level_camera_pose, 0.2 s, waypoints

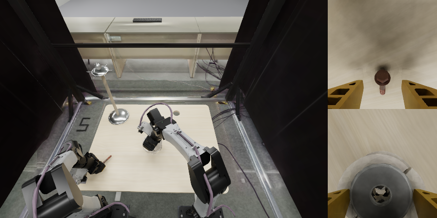R -73 701 370, -37 91 20, 47 0 88, 70. L -364 799 274, 21 94 25, -81 3 59, 42. Camera 830, -1 76 64, 100 1 0
R482675342463591520547500588070 L409700318521594525419503559042

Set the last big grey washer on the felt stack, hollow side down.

R483678342465592519549501587028 L409701318522594525420502560042
